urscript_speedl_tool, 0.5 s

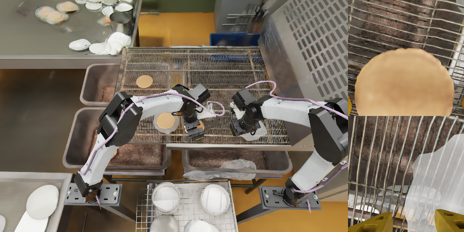R 269 830 430, -4 99 15, 96 -1 28, 36. L 72 822 455, 26 96 6, 25 -1 -97, 94. Camera 845, -2 85 52, 100 2 0

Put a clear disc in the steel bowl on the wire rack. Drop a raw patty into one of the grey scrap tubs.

speedl(in_tool([0.000, 0.000, 0.000, 0.00, 0.00, 0.00]), a=5) # right
rq_move(159) # right
speedl(in_tool([-0.005, -0.001, 0.018, 0.00, 0.00, 0.00]), a=5) # left
rq_move(0) # left
